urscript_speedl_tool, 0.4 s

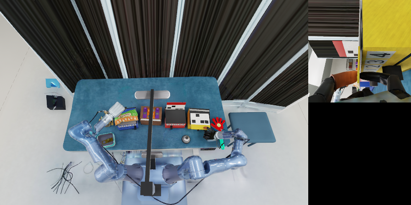R 366 1270 436, -67 0 74, 0 100 0, 0, tips 5 105 99, -7 110 128, -13 79 74, -29 84 66, -47 88 59. L -268 1174 531, 18 97 18, 68 -25 69, 26, tips -2 102 113, 15 128 134, 23 76 91, 36 81 75, 55 88 71. Camera 1383, -2 89 46, 100 2 0

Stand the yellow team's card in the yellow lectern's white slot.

speedl(in_tool([-0.067, -0.074, 0.018, 0.00, -0.09, 0.04]), a=5) # right
rq_move(255) # right
set_thumb([0.000, 0.000, 0.000]) # right
set_index([0.000, 0.000, 0.000]) # right
set_middle([0.000, 0.000, 0.000]) # right
set_ring([0.000, 0.000, 0.000]) # right
set_little([0.000, 0.000, 0.000]) # right
speedl(in_tool([0.000, 0.000, 0.000, 0.00, 0.00, 0.00]), a=5) # left
rq_move(182) # left
set_thumb([0.000, 0.000, 0.000]) # left
set_index([0.000, 0.000, 0.000]) # left
set_middle([0.000, 0.000, 0.000]) # left
set_ring([0.000, 0.000, 0.000]) # left
set_little([0.000, 0.000, 0.000]) # left
